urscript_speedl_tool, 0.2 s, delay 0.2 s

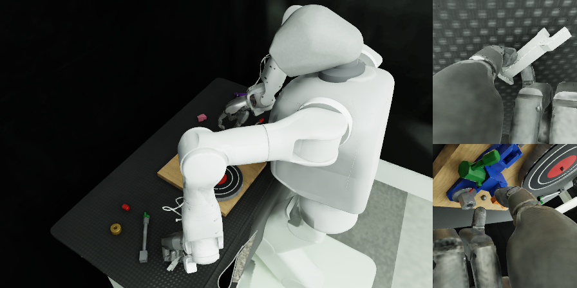R 59 975 1052, -28 88 -39, 84 3 -54, 23, tips -42 -80 195, -38 -109 194, -21 -77 97, -3 -80 91, 17 -87 79. L -117 1075 503, -14 96 -24, -88 0 48, 11, tips -40 90 190, -40 108 191, -20 80 101, 0 82 92, 19 85 84. Camera 1086, 1 71 70, 100 -1 0

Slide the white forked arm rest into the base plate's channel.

speedl(in_tool([0.000, 0.000, 0.000, 0.00, 0.00, 0.00]), a=5) # right
rq_move(188) # right
set_thumb([0.000, 0.000, 0.000]) # right
set_index([0.000, 0.000, 0.000]) # right
set_middle([0.000, 0.000, 0.000]) # right
set_ring([0.000, 0.000, 0.000]) # right
set_little([0.000, 0.000, 0.000]) # right
speedl(in_tool([0.003, 0.002, -0.020, -0.02, -0.02, 0.01]), a=5) # left
rq_move(255) # left
set_thumb([0.000, 0.000, 0.000]) # left
set_index([0.000, 0.000, 0.000]) # left
set_middle([0.000, 0.000, 0.000]) # left
set_ring([0.000, 0.000, 0.000]) # left
set_little([0.000, 0.000, 0.000]) # left
